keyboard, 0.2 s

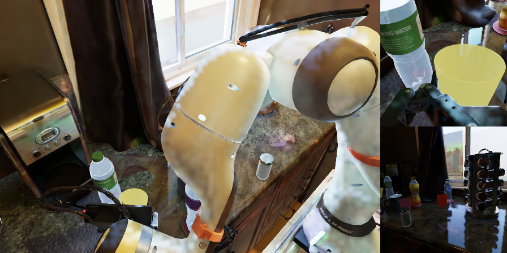R -154 637 390, -6 45 89, 99 12 1, 71. Camera 749, 0 66 75, 100 0 0

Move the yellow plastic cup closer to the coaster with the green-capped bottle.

> a12 f18 s8 i6 q4 l2 x40
